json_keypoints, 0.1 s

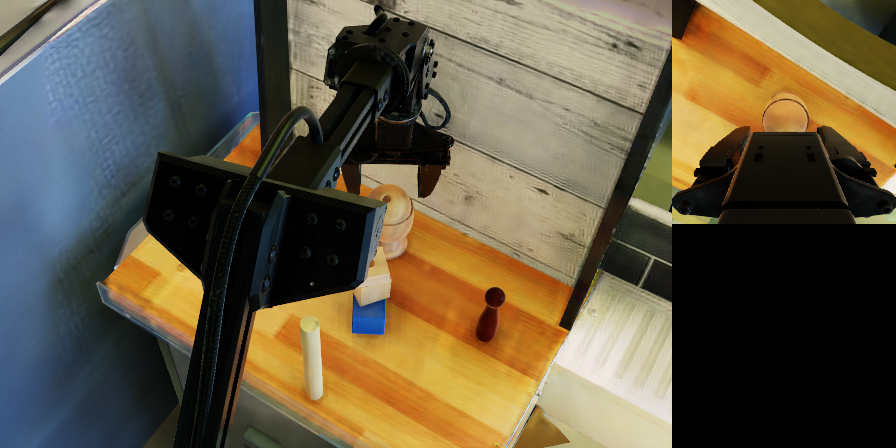R 428 132 100, 5 4 -100, 56 -83 0, 55. Camera 3 -112 667, 50 35 -79, 58 -82 0
{"arm": {"points": [422.0, 127.9, 219.4, 407.2, 163.3, 99.7, 448.9, 101.2, 99.6]}}

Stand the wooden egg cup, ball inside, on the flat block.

{"arm": {"points": [427.0, 129.9, 213.6, 409.9, 164.3, 93.8, 451.0, 100.9, 93.5]}}
